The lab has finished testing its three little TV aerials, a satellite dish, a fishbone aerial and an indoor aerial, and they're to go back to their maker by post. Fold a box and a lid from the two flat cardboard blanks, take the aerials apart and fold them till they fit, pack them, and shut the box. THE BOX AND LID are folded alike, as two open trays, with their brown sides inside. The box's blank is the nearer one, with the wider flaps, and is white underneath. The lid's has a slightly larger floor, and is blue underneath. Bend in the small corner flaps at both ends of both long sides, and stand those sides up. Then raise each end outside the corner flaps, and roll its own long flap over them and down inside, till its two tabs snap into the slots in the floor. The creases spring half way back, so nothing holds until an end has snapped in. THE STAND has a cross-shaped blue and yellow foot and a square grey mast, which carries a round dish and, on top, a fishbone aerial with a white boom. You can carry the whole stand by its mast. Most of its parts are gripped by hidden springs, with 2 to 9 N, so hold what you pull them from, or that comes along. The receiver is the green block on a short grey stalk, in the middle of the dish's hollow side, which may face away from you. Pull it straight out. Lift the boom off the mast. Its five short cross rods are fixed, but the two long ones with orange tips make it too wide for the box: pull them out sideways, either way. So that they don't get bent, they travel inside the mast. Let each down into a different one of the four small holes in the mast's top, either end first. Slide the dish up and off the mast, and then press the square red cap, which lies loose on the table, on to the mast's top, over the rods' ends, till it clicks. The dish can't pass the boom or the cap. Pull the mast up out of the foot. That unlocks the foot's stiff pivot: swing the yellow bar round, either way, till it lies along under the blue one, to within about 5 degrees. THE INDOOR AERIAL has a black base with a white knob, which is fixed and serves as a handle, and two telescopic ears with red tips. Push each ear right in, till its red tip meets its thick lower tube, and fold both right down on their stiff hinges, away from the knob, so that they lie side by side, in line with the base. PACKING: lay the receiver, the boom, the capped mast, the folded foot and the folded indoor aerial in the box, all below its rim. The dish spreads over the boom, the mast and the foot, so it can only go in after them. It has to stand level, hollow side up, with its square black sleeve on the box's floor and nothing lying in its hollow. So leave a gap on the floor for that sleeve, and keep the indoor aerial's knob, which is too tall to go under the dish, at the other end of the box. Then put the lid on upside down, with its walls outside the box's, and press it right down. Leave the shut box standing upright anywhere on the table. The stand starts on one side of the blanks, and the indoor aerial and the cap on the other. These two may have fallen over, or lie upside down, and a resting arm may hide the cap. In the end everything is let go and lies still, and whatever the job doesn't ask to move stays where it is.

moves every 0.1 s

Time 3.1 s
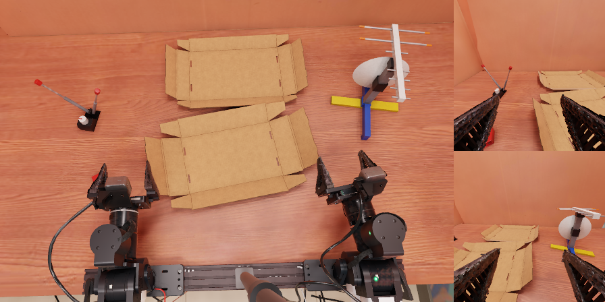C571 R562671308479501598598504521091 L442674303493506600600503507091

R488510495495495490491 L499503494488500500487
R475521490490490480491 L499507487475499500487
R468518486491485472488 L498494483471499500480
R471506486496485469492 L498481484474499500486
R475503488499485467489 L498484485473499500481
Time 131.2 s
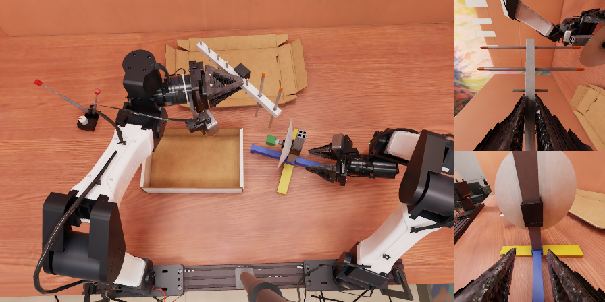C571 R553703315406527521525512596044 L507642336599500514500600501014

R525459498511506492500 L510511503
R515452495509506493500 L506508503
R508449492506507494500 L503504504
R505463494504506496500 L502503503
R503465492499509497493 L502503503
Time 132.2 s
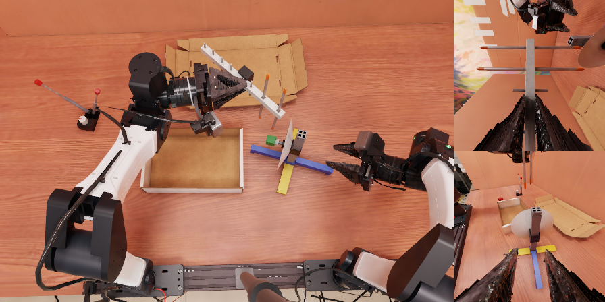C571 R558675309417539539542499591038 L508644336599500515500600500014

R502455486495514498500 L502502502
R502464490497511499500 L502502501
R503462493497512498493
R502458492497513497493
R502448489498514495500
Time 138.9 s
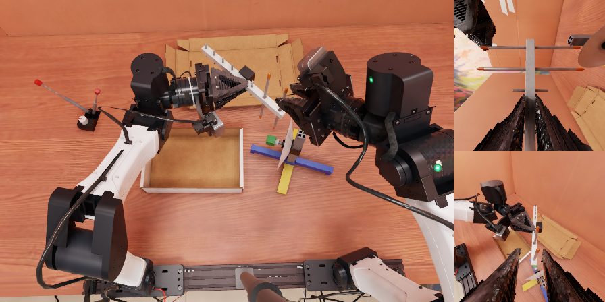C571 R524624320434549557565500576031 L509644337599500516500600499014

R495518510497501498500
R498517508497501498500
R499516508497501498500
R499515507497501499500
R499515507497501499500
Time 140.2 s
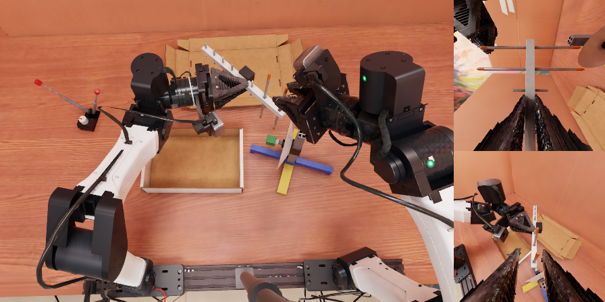C571 R523625321434549557566500576031 L509644337599500516500600499014

R499513505
R499513505
R499513505
R500511504
R500508503
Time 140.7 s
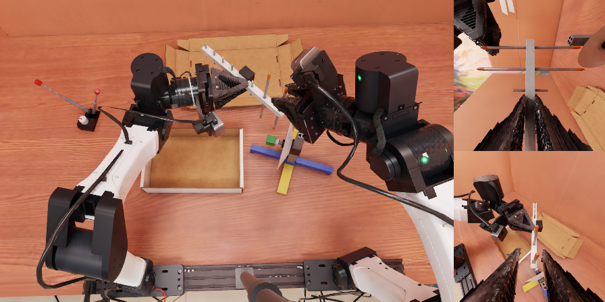C571 R523628322435551556566501575031 L509644337599500516500600499014

R500503502
hold
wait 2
R501502503
R502502506
R502502505
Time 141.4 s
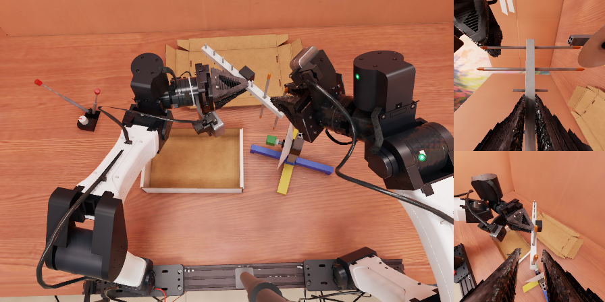C571 R523629323435551556566501575031 L509644337599500516500600499014

R502502503
R501499499
R500498496
R501498496
R502498497
R502498497501500500468
R502498497501500500468
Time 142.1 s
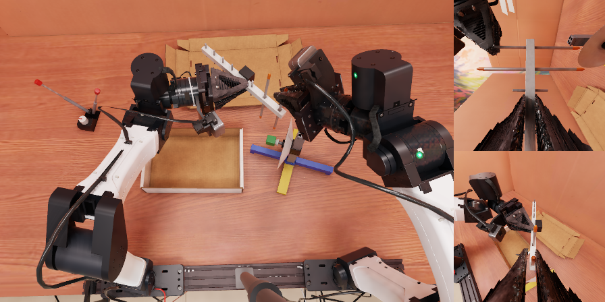C571 R523629323435552556566501575007 L509644337599500515500600499014

R502498497501500500490
R501497496
R501498496
R501498496
R501498496
R500498496
R500498496
R500497497
R500497497
R500497497
R500497497
R500497497
R500497497
R500497497
R500497497
R500498497
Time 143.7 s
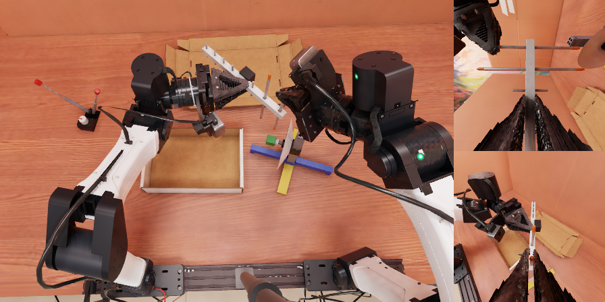C571 R523629323436552557567501575004 L509644336599500515500600499014

R500498497
R499499498
L499500502
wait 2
R499493497
R498487496500499500496
R498480495
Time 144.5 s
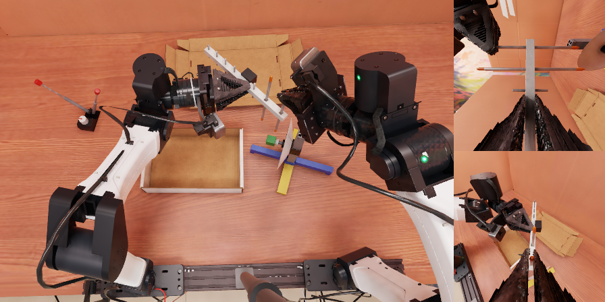C571 R524628322436552556566501575004 L510644335599500513500600499014

R497474497502498500496 L498500503
R496480499 L497500505
R496488500 L497500505
R496494501 L497500505
R495496501 L497500505
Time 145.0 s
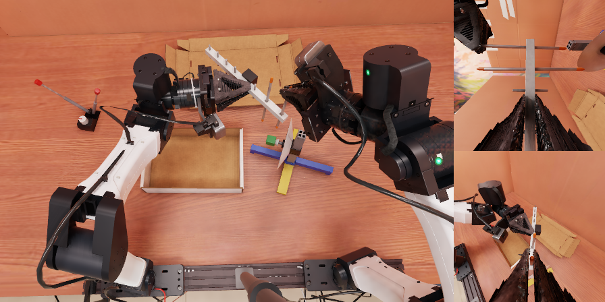C571 R524623321436551557566499575004 L510644335599500512500600499014

R495496501 L497500505
R496496501 L497500505
R495496501 L497500505
R495496501 L497500505
R496496501 L497500505
R495496501 L497500505
R496496501 L498500504
R496496501 L498500504
R496496501 L498499504
R496496501 L498499504
R496496501 L498499504
R496497500 L499500503
R497497498
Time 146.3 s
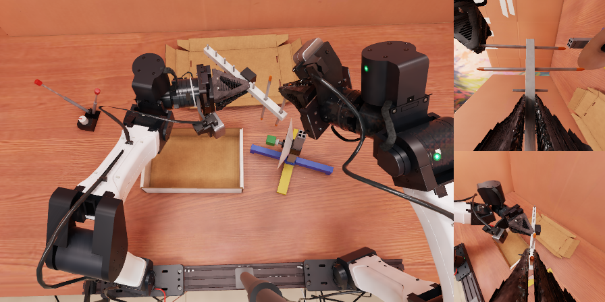C571 R523623322436551557566499575004 L510644336599500514500600499014

R497497498
R498497498
R498497498
R498498498
R498498498
R497498498
R497498498
R498498498
R498488498
R497478497
